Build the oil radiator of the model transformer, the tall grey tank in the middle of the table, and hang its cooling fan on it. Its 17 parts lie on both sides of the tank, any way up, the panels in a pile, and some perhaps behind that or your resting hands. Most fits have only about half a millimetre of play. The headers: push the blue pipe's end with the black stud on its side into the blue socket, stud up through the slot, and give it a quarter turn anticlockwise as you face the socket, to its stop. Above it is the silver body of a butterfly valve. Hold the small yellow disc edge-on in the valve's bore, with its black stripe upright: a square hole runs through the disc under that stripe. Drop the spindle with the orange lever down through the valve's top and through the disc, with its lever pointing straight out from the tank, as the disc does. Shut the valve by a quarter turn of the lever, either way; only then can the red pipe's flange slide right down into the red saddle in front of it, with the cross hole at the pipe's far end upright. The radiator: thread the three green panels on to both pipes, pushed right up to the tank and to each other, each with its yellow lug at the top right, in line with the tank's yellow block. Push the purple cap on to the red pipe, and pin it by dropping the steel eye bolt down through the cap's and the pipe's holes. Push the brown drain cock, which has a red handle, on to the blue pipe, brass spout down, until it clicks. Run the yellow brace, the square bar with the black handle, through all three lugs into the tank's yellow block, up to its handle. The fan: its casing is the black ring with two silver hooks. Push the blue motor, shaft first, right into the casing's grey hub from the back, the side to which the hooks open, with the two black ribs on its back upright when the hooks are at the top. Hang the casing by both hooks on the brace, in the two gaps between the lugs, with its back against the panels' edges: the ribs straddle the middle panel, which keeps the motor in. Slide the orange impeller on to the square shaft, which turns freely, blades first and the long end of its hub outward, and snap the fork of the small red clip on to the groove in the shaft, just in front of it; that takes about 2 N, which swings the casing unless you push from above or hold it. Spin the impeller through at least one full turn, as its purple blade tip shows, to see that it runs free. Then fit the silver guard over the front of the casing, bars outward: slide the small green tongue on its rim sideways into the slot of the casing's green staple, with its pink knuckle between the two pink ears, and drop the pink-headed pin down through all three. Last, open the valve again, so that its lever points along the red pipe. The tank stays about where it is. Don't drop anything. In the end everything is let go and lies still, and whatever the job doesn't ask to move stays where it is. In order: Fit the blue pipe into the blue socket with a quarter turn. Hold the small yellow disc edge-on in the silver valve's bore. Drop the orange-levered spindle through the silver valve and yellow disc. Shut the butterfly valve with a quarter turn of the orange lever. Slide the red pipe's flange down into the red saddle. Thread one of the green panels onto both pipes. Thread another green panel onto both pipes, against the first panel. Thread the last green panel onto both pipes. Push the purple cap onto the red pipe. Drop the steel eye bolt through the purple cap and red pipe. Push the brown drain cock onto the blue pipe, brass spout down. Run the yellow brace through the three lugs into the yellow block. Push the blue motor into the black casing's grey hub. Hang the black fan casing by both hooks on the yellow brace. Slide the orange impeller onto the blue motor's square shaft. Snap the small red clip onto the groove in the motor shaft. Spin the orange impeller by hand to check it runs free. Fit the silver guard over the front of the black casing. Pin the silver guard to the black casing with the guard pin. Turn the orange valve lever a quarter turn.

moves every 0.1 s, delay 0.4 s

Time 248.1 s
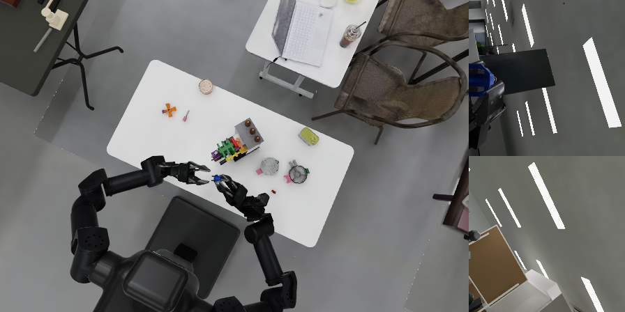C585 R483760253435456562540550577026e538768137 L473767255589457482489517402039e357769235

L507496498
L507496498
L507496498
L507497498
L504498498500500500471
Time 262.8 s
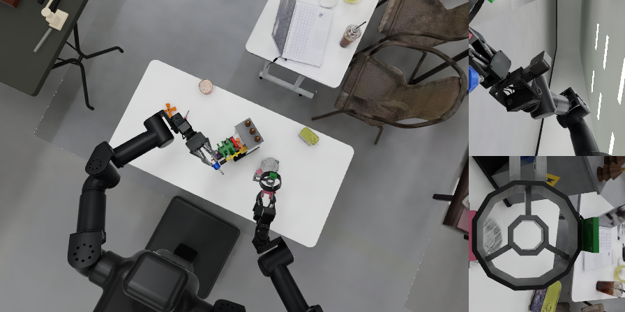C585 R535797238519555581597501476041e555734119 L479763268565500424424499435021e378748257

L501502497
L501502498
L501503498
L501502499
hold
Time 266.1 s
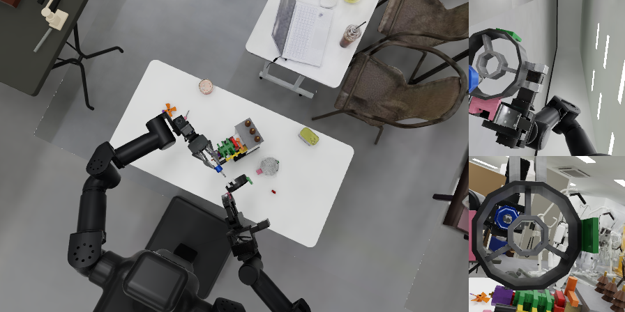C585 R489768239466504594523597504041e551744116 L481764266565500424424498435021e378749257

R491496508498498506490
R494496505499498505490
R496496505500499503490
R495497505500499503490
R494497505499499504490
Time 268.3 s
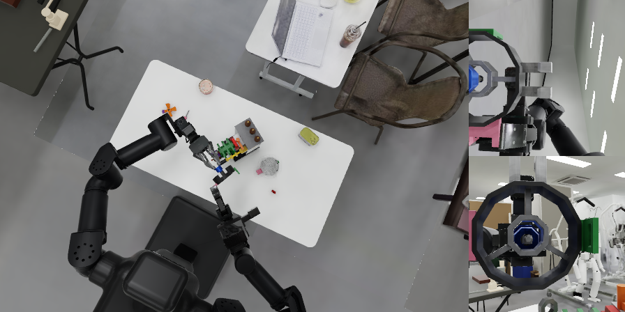C585 R477763246459500591497600499041e546756123 L481765265564497423423496436021e380750256

L502500497
L502500497
L502501496
L503501495
L504501494
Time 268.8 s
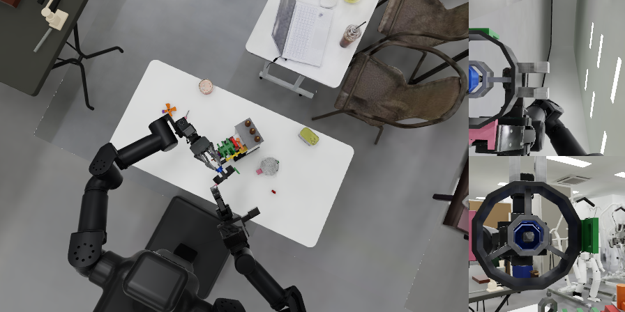C585 R477763246459500591497600499041e546756123 L482764264564497423423497436021e380750256

L505500493
L505499493
L503499494
L503499495
L502499496
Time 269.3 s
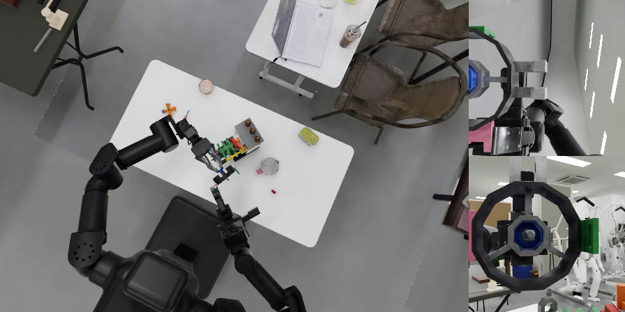C585 R477763246459500591497600498041e546756123 L483764263564497423423497436021e380751256

L502499497
L502500497
L501500497
L501500497
L501500497
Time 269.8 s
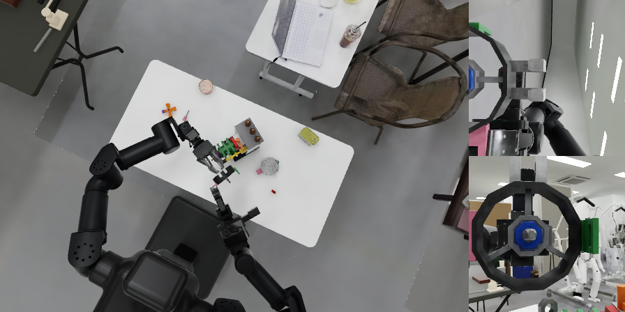C585 R477763246459500591497600499041e546756123 L485764260564497423423496436021e380751256

L501499497
L501499497
L500500500
hold
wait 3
L500500500500499500526
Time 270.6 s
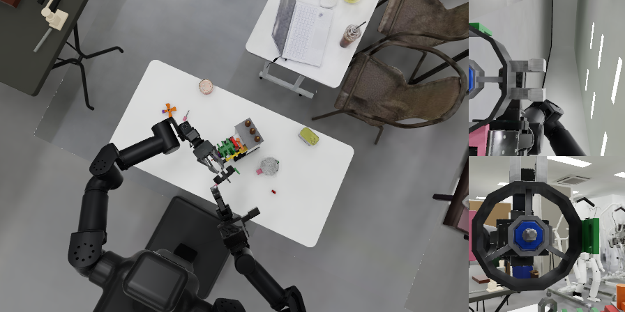C585 R478763246459500591497600499041e546756123 L486764260564497423423496436021e380751256

L500500500500499500526
L499500500500500500519
L499500501500500500505
hold
hold
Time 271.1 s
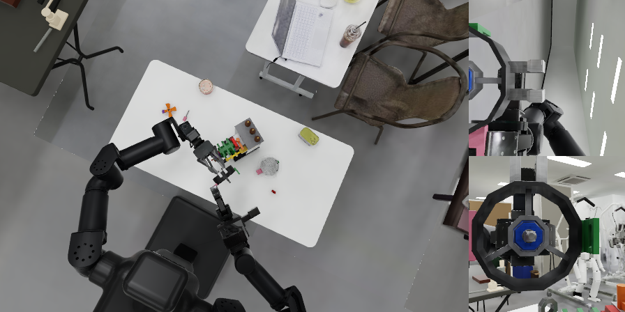C585 R477763246459500591497600499041e546756123 L486764260564497423423496436034e380751256

hold
R497510493500501500490 L494500508
R495520485 L489501514
R493531481499502500490 L486507510498496502507
R495535481499503500490 L485511502496492503507
R494534482499502501490 L483515496495493504505
R498535489499502500490 L486517491495492505510
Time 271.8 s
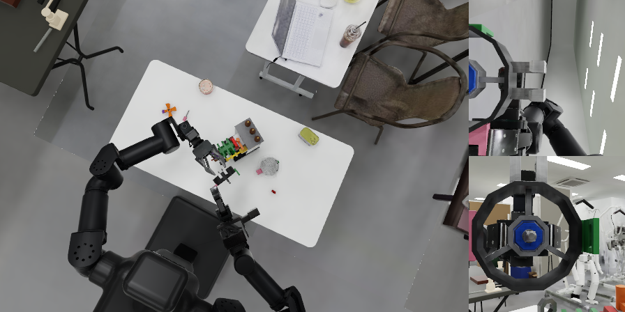C585 R477765244459499591497600500041e546756122 L484764261564497423423496436045e379751256

R502538496499503499490 L489519488495489505509
R503537498499503499490 L489519486496490504506
R506535504499503500490 L490518488497489504507
R509534509499503500490 L493516491498488504506
R510532511 L493515492499489504500
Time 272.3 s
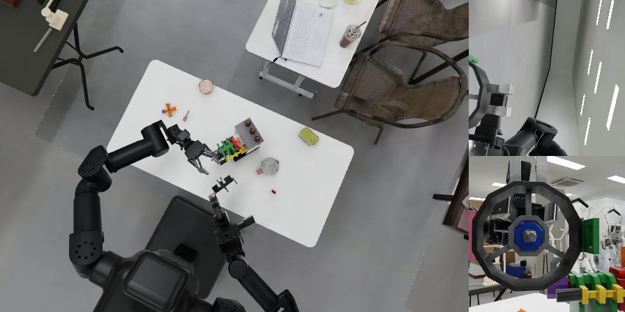C585 R475780237463498593498600501041e542759117 L478770262575496434434488426057e367752254

R512528515500502499490e488514507 L494514493500489504500
R515527520e488515510 L495513495501488504500
R515524521500503499490 L495512495501489504500
R516522523500503499490 L496511495501489504500
R516520525 L497511496502488504500
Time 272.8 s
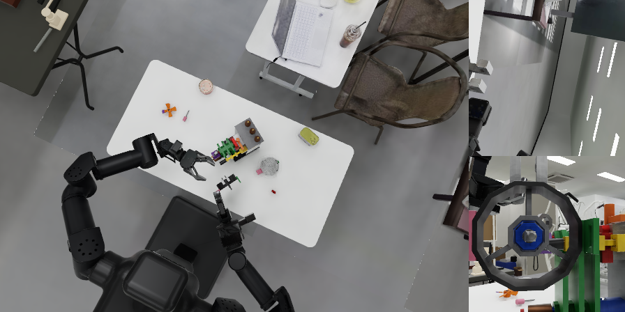C585 R479797241467499594498600500041e537766120 L475778259588500452453481414066e354752248

R517519524500502499490 L497510496502490503500
R512516526 L497512497502488504500
R506512525501502500490 L498512499502485505500
R503507518 L498508496501491504500
R498504513 L499509497502490504500
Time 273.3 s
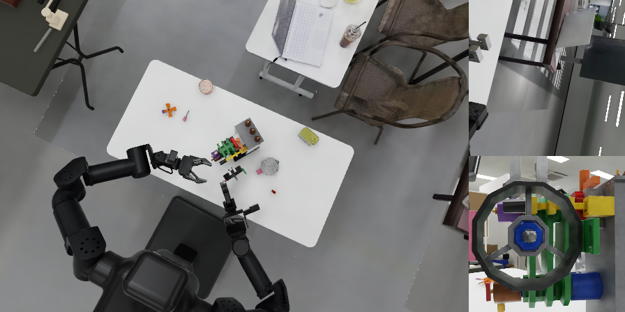C585 R486809251470500595499600500041e532772127 L473784259596508474476482405066e345750244

R494501512 L500512502504485506500
R495500508 L499514499504484507500
R499500503 L500511500504485506500
L500507498502492503500
L501505498501493503500
